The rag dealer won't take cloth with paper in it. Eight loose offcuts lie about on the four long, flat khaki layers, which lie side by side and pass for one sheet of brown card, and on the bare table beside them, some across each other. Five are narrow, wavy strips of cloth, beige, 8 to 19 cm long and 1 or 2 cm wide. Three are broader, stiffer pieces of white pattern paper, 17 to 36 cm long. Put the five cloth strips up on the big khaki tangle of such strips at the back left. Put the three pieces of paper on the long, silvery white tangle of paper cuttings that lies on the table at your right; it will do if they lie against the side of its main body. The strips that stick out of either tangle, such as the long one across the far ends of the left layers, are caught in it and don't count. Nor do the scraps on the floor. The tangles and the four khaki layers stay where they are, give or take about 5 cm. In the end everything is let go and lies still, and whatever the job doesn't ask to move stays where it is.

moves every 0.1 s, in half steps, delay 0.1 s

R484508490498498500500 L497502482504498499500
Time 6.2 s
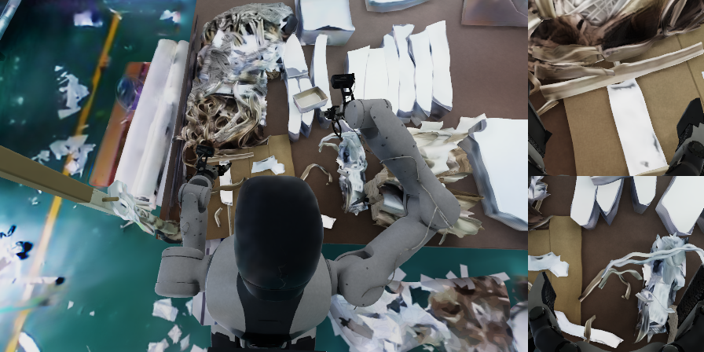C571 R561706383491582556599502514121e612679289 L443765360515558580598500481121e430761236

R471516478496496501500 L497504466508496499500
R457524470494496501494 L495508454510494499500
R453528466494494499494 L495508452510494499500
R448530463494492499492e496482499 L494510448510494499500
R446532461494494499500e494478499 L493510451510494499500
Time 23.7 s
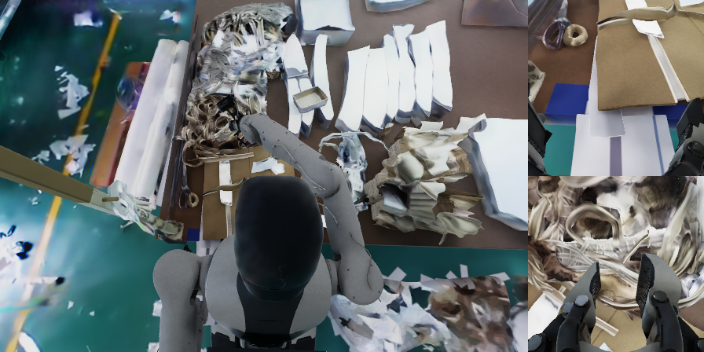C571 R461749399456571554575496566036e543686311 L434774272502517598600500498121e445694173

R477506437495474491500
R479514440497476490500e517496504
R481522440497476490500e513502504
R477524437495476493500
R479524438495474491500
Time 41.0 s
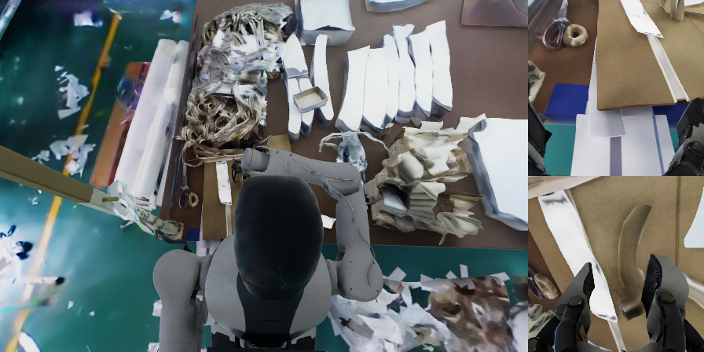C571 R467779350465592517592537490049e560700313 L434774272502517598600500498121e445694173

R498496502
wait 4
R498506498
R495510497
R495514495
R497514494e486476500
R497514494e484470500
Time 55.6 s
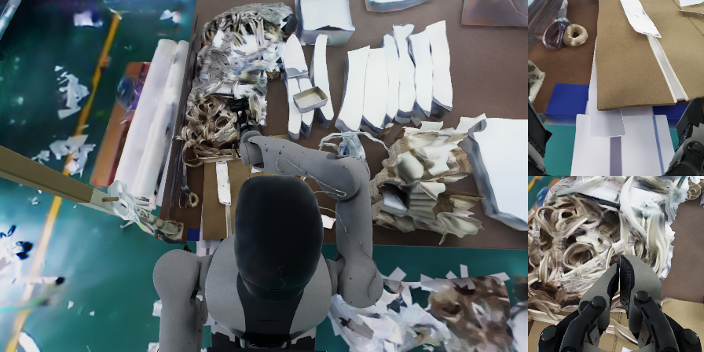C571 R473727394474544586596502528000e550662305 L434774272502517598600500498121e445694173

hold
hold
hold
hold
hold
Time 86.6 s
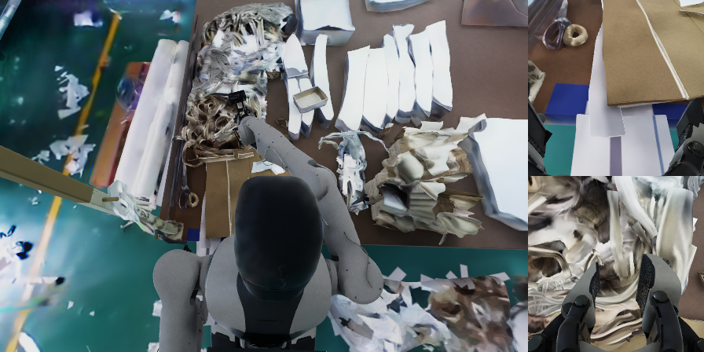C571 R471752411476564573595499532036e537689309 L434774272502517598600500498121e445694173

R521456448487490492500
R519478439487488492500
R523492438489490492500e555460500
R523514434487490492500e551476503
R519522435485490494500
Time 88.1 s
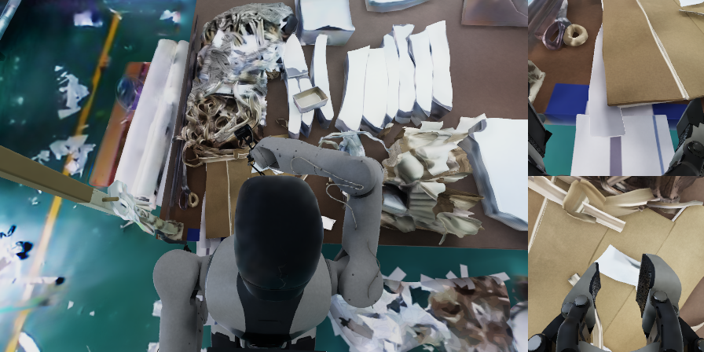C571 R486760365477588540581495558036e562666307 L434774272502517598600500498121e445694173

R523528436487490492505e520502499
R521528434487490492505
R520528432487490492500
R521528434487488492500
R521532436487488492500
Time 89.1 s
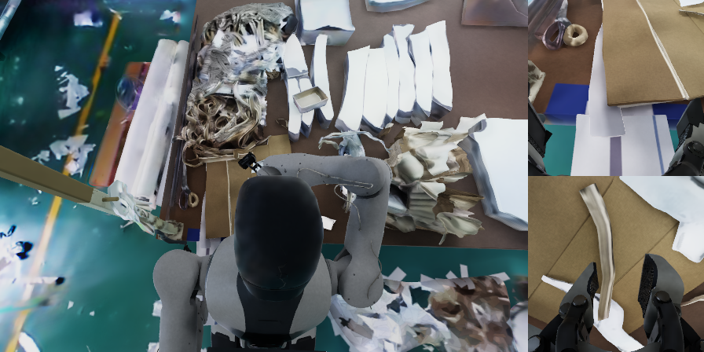C571 R494772338484597520570498571041e566665307 L434774272502517598600500498121e445694173

R506522475493496497500e501516506
R505522481493496497500
R504522485493496497500
R503520490495496497500
R503518490
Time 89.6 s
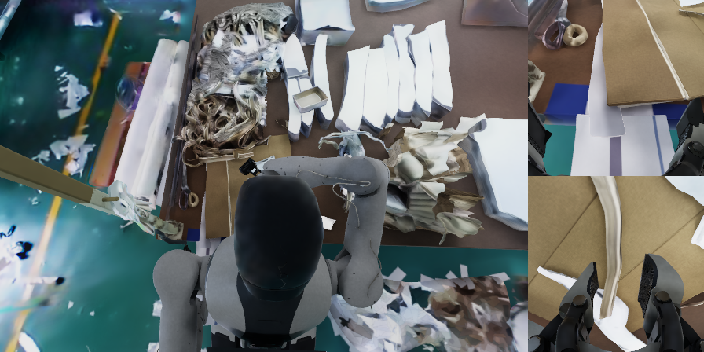C571 R496777333486598514568499574041e566668308 L434774272502517598600500498121e445694173

R503516490498498498500
R503516490496498499500
R503516490
R503514492497498496500
R501510494
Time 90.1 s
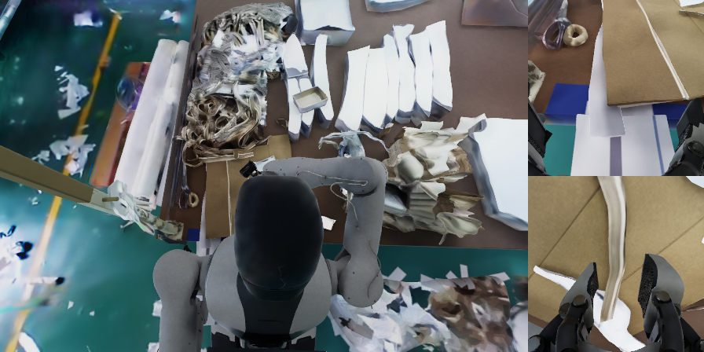C571 R496780332486598512567500575041e565669308 L434774272502517598600500498121e445694173

R499506496
hold
hold
hold
hold
hold
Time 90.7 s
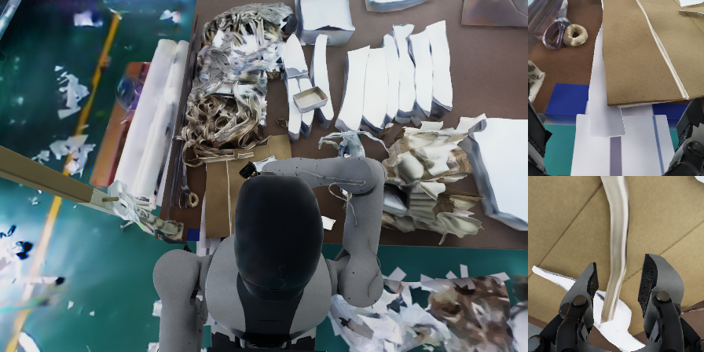C571 R496781331488599512566499575041e564670309 L434774272502517598600500498121e445694173

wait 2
R500504500
R500510500
R500512500
R500514500498498500500
R500514500
R500512500
R498512498
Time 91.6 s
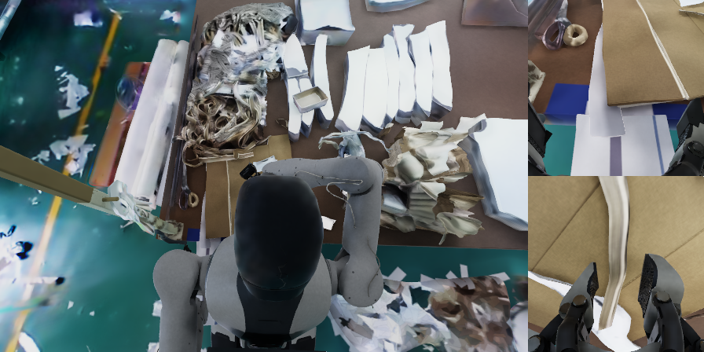C571 R497784331488599511566500575041e563672309 L434774272502517598600500498121e445694173

R498512500
R500514500
R498514500
R498514498
R498510498
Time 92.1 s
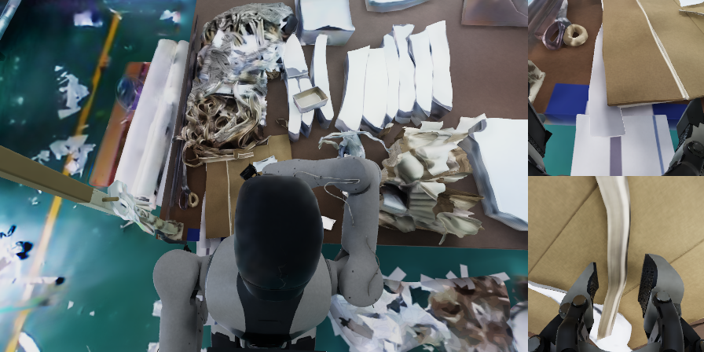C571 R497787331488599511566500575041e563673310 L434774272502517598600500498121e445694173

R500510500
R500500500
R500500500
hold
hold
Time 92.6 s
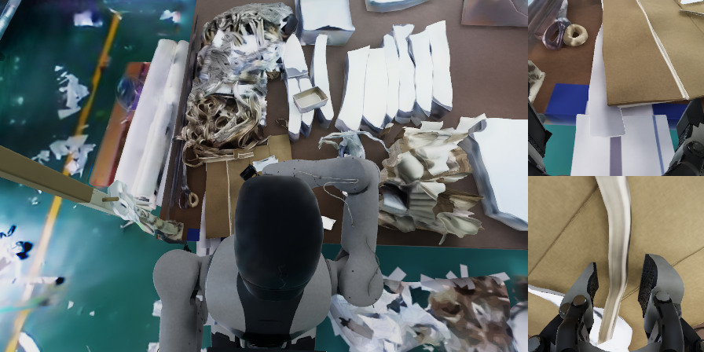C571 R496788331488599511566500575041e562674310 L434774272502517598600500498121e445694173

R500500500500500500460
R500498500500500500460
R502500502500500500473
R502500502500500500485
R502500500500500500486
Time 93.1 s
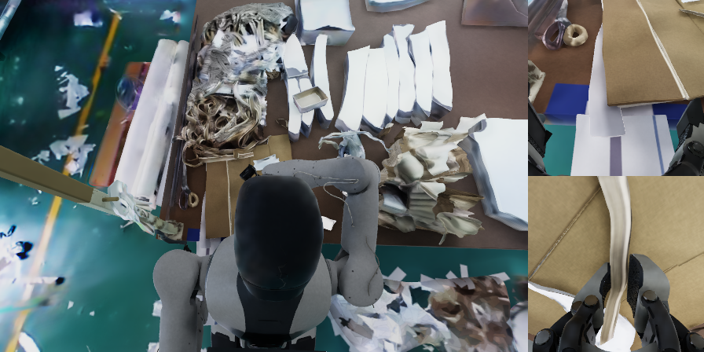C571 R496788331487599510565500576016e562674310 L434774272502517598600500498121e445694173

R502498500500500500486
R500488500
R500478500
R498454500
R496436501
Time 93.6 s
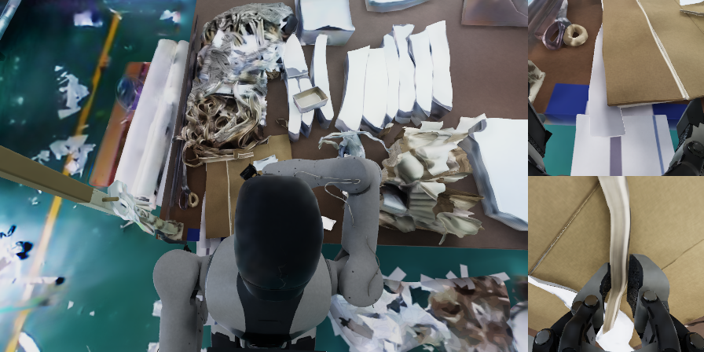C571 R497785331488599510565500576015e563672310 L434774272502517598600500498121e445694173

R494422503
R496418503
R496448503
R496480503
R497498496
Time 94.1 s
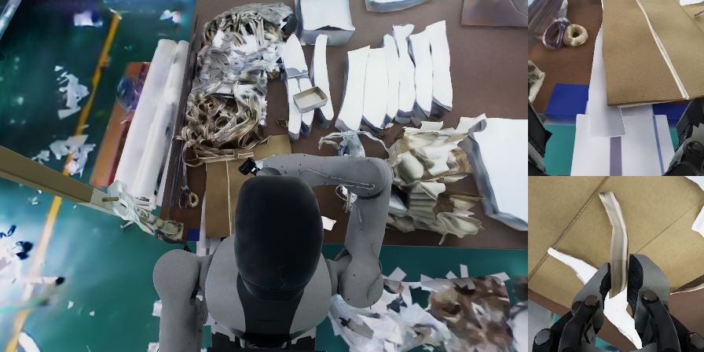C571 R497771331488599511565500576015e566663306 L434774272502517598600500498121e445694173

hold
hold
hold
hold
hold
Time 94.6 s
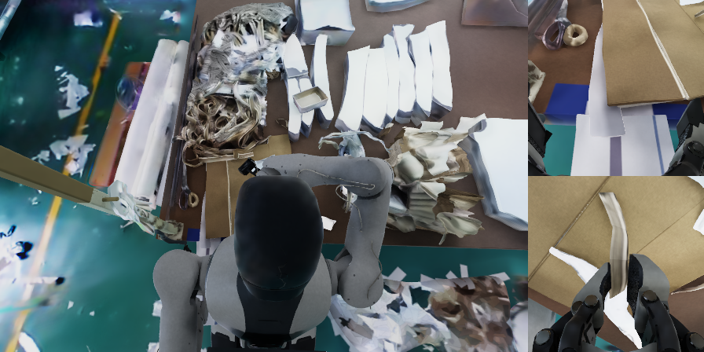C571 R497771331487599511565500576015e567663306 L434774272502517598600500498121e445694173

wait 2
R493480521507502505490
R484460543512502512490
R475438566519502519490
R471426581524504523490
R470418587526504525490
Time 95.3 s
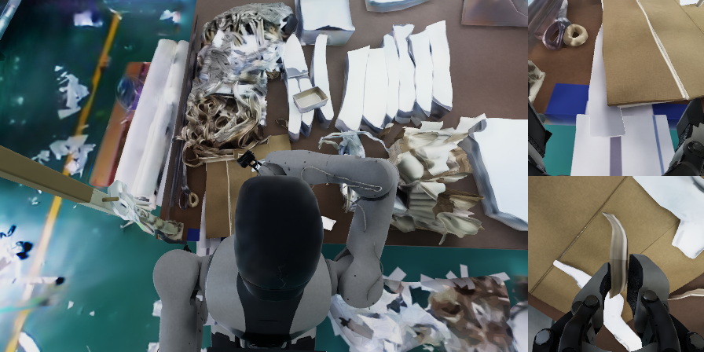C571 R493762340478596520566500575015e570661304 L434774272502517598600500498121e445694173

R470418587524504525490
R470418587524504525490
R470418587524504525490
R475428576521504521490
R478438568519504517490e513514504
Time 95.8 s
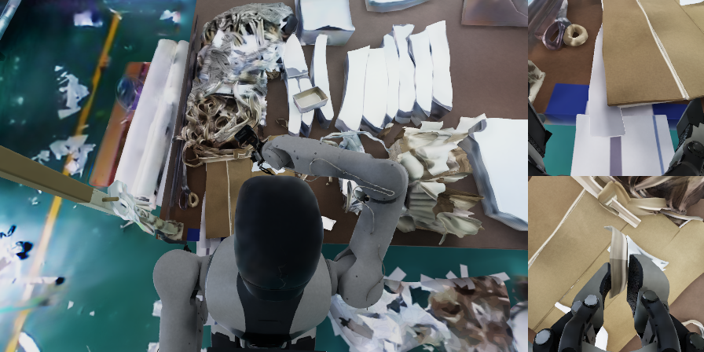C571 R485742361459583539568499573015e575660303 L434774272502517598600500498121e445694173

R479452562516502516490e507520509
R478462560514502516490
R481472561514502516490
R477476564514502516490
R475486564514502514490
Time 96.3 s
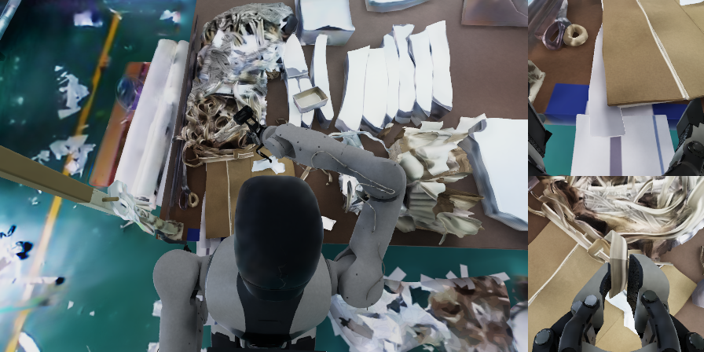C571 R479730377449569551570499572015e575664304 L434774272502517598600500498121e445694173

R473492565514502514490
R473498565514502512490
R473504565514502512490
R473506565514502514490
R473508565512502514490
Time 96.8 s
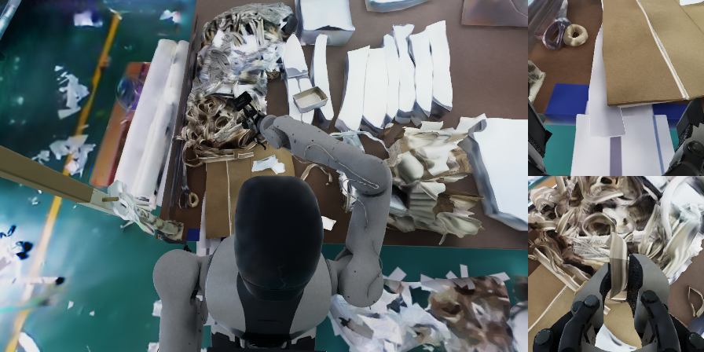C571 R474727392443556560571498570015e571670308 L434774272502517598600500498121e445694173

R473506565512502514490
R471506565514502514490
R471508565514502514490
R471508563512502514490
R474524556512502510490
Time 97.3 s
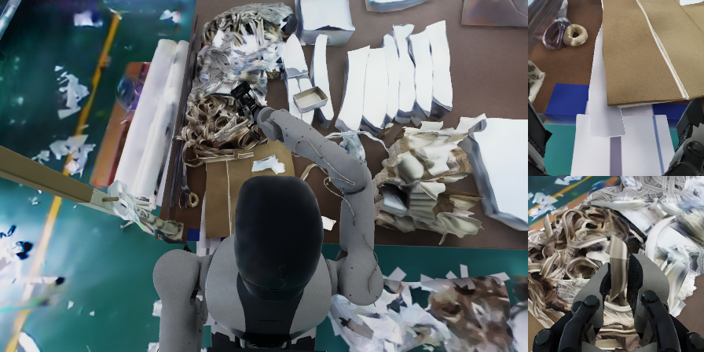C571 R467727411436538567572500569015e560683312 L434774272502517598600500498121e445694173

R477540552509500509490
R486564526505500505490
R493574509
R495552497
R497542496
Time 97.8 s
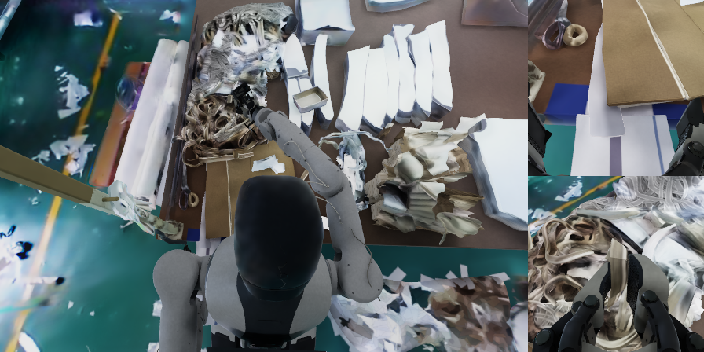C571 R464738419435531569573500568015e548697312 L434774272502517598600500498121e445694173

R499540496
R499548494
R497534494
R497526496
R497526494
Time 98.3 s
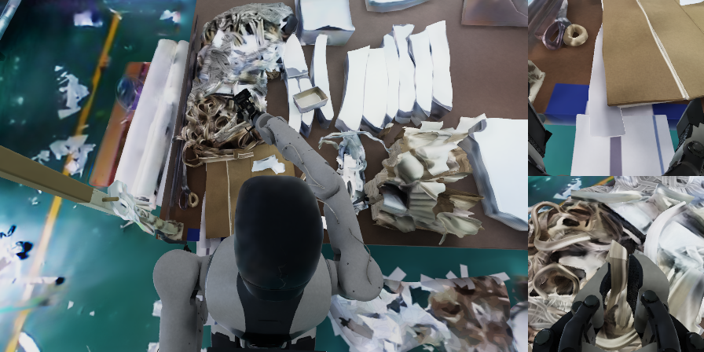C571 R464745419435530570573500568015e547702312 L434774272502517598600500498121e445694173

R497528492
R495530491
R492534487
R492528487
R497524492
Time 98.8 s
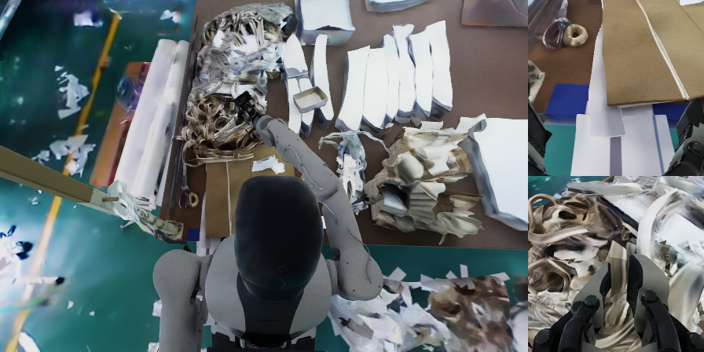C571 R464749419435530570573500568015e546704311 L434774272502517598600500498121e445694173

R497522494e499520496
R497518494500498498522e499518496
R499514496496500501522
R502506500498502500518
hold
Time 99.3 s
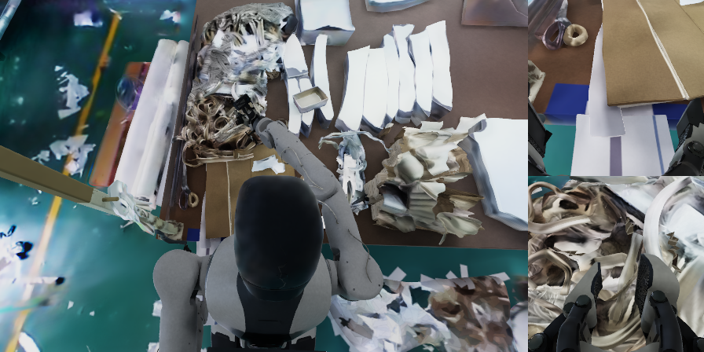C571 R464752418435531569573500569034e546707311 L434774272502517598600500498121e445694173

hold
hold
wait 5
R508482487497496494500
R516462473494494489500
R529448463494494487500
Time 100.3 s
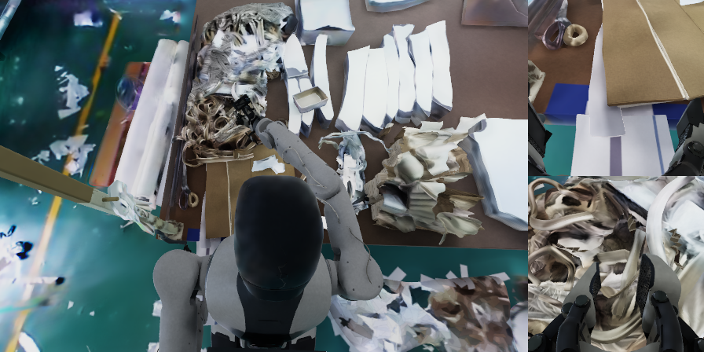C571 R465751415435534568572500569036e550704312 L434774272502517598600500498121e445694173

R532452455494492485500
R533470447492490485500
R536484444492492485500
R538504442492494485507
R538512440492492485507
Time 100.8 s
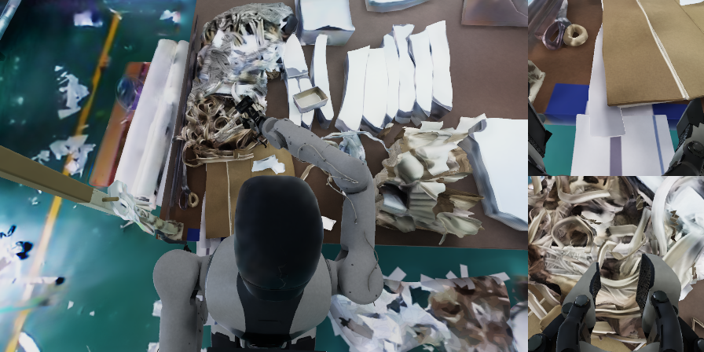C571 R472744403436547561567496574037e566688313 L434774272502517598600500498121e445694173

R538516440492492485508
R538516442494492485505
R536516442494492485506
R536518442491492483500
R536516442491492483505
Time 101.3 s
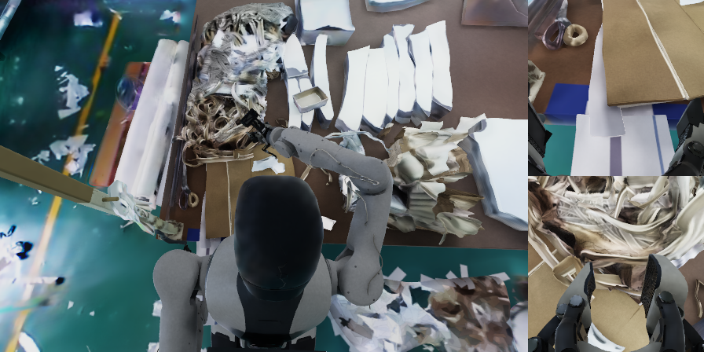C571 R481749388439560552561493579048e577680310 L434774272502517598600500498121e445694173

R536516442492494485500e538484484
R538516442492494485506e536488485
R536516442492492487500
R534514444494492485506
R536518442492492485500
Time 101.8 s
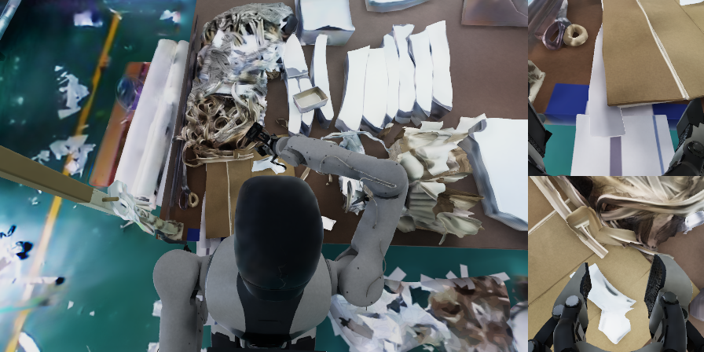C571 R490754373445571544555491583055e585676306 L434774272502517598600500498121e445694173

R536516440492492485506
R538518442492492485500
R536518442494492485506
R536518442494492485500
R536518440491492483506
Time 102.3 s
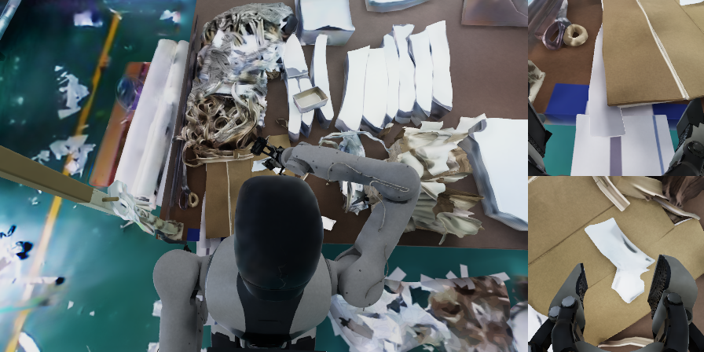C571 R499759358453581535548491587064e590671302 L434774272502517598600500498121e445694173

R536518442491492483500
R536516442492492485505
R536518440492492485500e520494487
R536518440492492485506e518496487
R534518440492492487500
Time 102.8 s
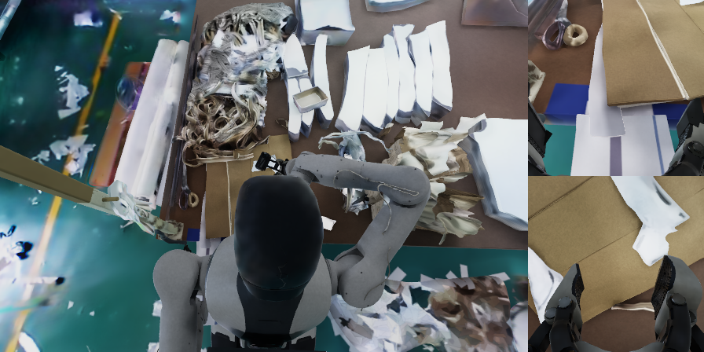C571 R508764343463589525541492591071e594668299 L434774272502517598600500498121e445694173

R536516442492492485506
R536518442492492485500
R534518442492492485506
R536518440491492483500
R536518440492492485506
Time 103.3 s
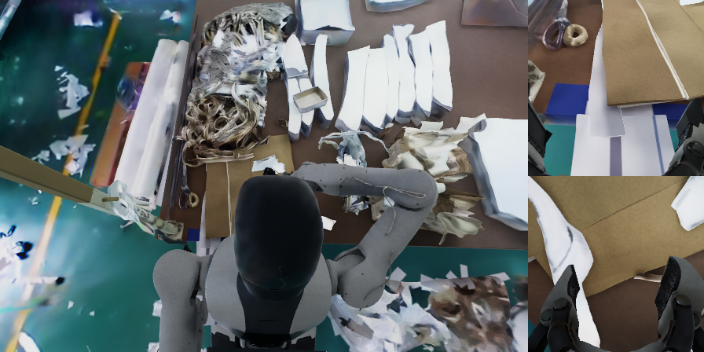C571 R516768328473595516534494594080e596666297 L434774272502517598600500498121e445694173

R536518440492492485500
R538522442492494485505
R534522444494492485500
R521514465497494490500
R516516473497496490500e499508506
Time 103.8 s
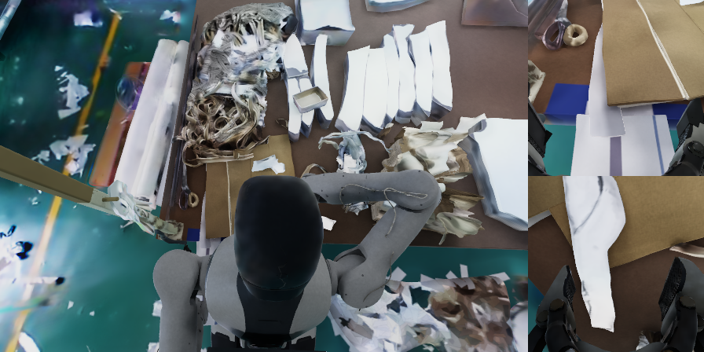C571 R525773314484598508528497596086e596664296 L434774272502517598600500498121e445694173

R518522473495496491500e495512509
R515526467493494491500
R513518478497496492500
R510518484497496494500
R508518487497496494500
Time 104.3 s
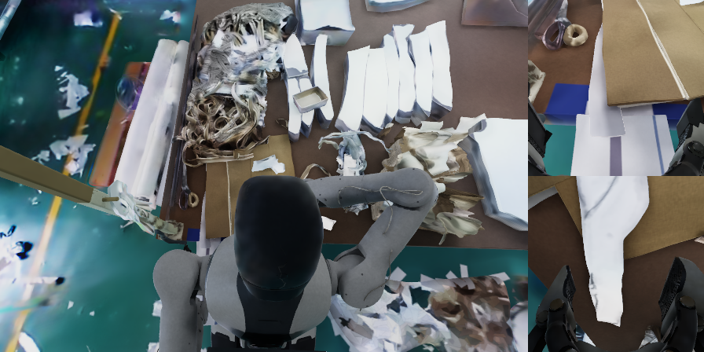C571 R528778309490599505525498597086e595665297 L434774272502517598600500498121e445694173

R506518489497496494500
R505516493
R505514493497498496500
R505512493
R505512493497498496500
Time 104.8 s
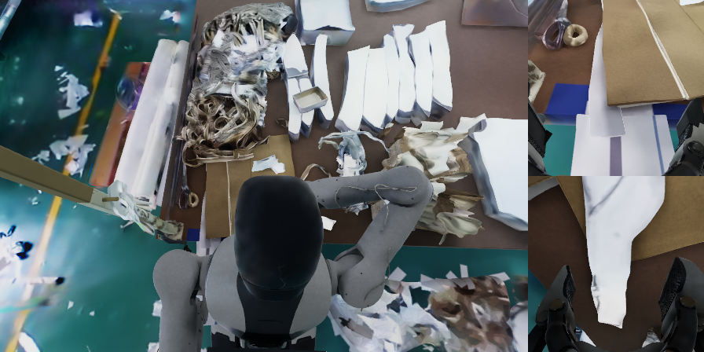C571 R529781307493600503523499597086e593667299 L434774272502517598600500498121e445694173

R503512493
R502508498
R502504500
hold
hold
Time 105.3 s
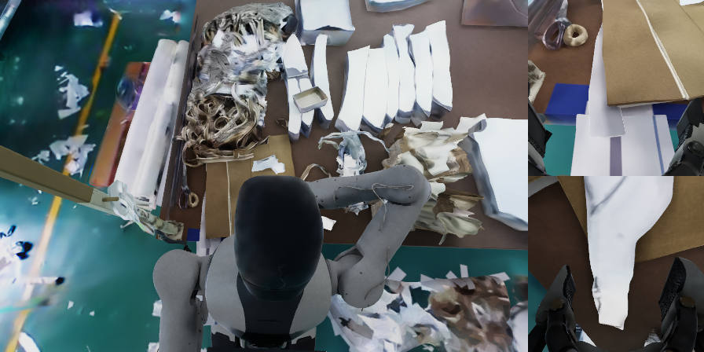C571 R530783306495600501523500597086e592668300 L434774272502517598600500498121e445694173

hold
R500506498
R500512498
R500512498500498498500
R500512498
R500512498
R500514498
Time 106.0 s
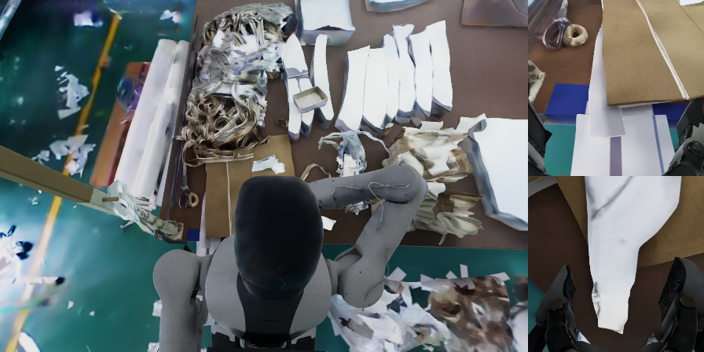C571 R530785305495600501522500598086e591669301 L434774272502517598600500498121e445694173

R500514500
R500514500
R502512500
R502512500
R500512500
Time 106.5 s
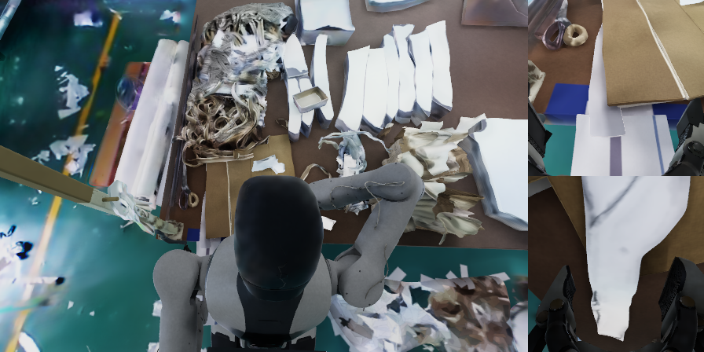C571 R530788305495600501522500598086e590671303 L434774272502517598600500498121e445694173

R500510500
R500510498
R500500500
R500500500
hold
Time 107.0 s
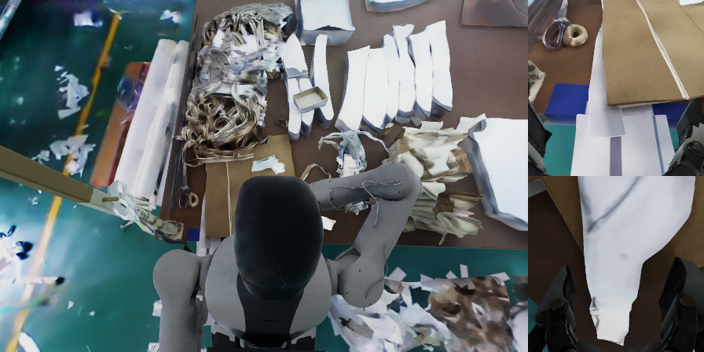C571 R529790305495600501522500598087e589672303 L434774272502517598600500498121e445694173

hold
R500496500500500500460
R500492500500500500460
R501494496500500500460
R501496496498500500460
R500496498498500500460
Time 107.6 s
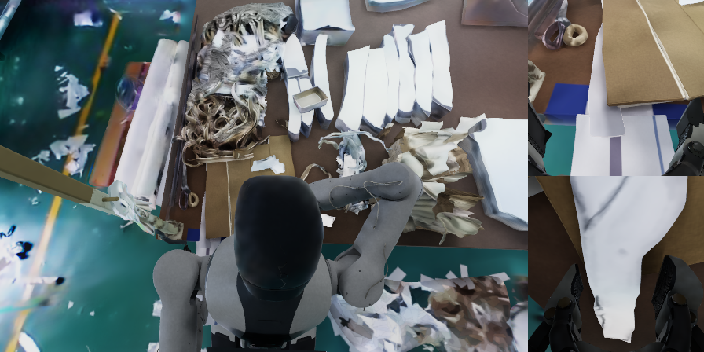C571 R529789306495600502521499598071e589671303 L434774272502517598600500498121e445694173

R500498498500500500460
R500484500
R500472500
R500442502
R500420502
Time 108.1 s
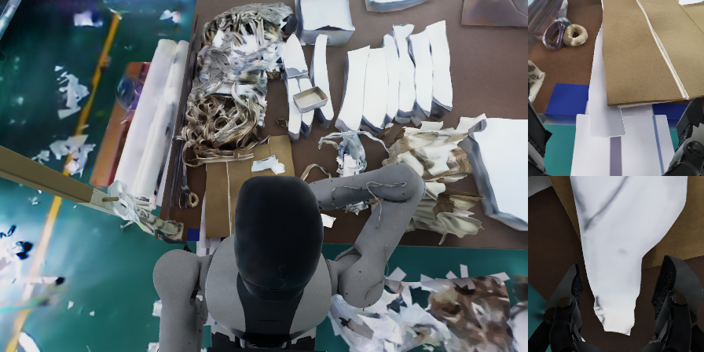C571 R530785305496600501521500598071e591669301 L434774272502517598600500498121e445694173

R497402507
R497398507
R497436508
R497476508
hold
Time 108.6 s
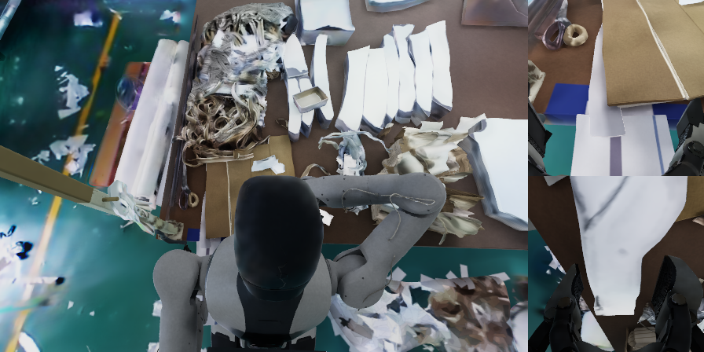C571 R529767305495600502521499598071e596659293 L434774272502517598600500498121e445694173

hold
hold
hold
hold
hold
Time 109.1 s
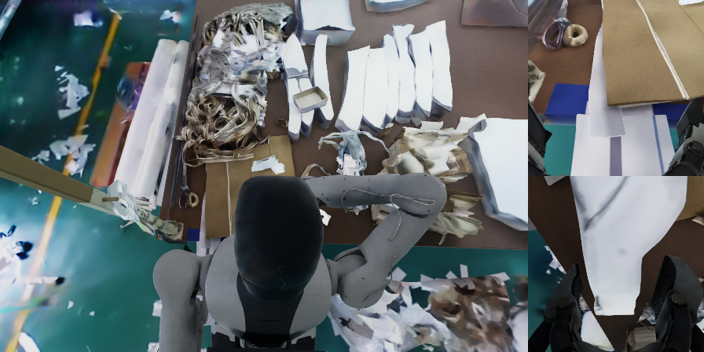C571 R529766305495600502521499598071e597659292 L434774272502517598600500498121e445694173

hold
hold
R515484508500514498490
R531468518502526498490
R541456530504534499490
R547452532504538499490
